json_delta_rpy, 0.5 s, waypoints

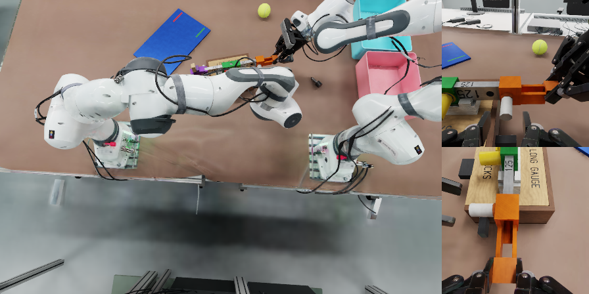R 401 -213 113, -13 49 -86, 97 25 0, 26. L 308 -156 133, 83 22 -51, 25 -97 0, 41. Camera -246 9 1035, 22 1 -98, 6 -100 0

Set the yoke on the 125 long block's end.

{"right": {"position": {"x": 0.0, "y": 0.0, "z": -0.3}, "rotation": {"roll": 0.1, "pitch": -0.1, "yaw": -0.2}, "grip": 0.00}, "left": {"position": {"x": 31.8, "y": 9.7, "z": -20.7}, "rotation": {"roll": 0.2, "pitch": -0.9, "yaw": -0.3}}}
